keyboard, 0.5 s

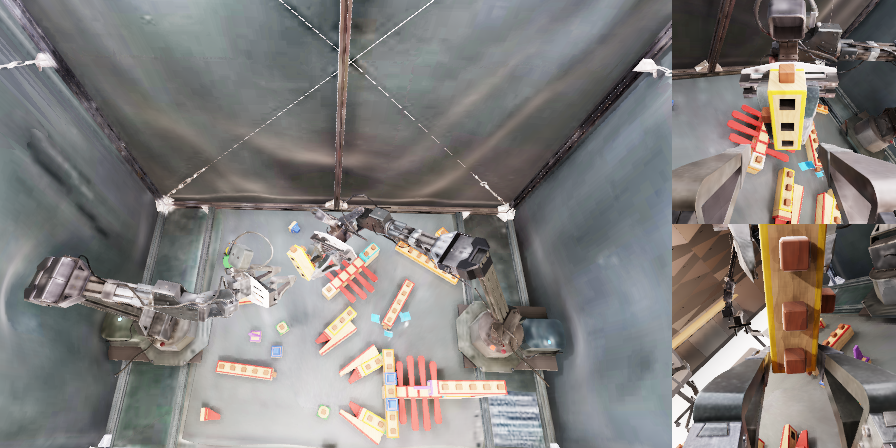R -48 995 336, -65 -3 -76, -64 55 54, 30. L -107 945 313, 73 45 52, 68 -49 -54, 54. Camera 1235, 2 90 43, 100 -2 0

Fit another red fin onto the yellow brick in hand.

R> f2 w1 x30 L> a5 f43 s44 k4 e5 j12 z2
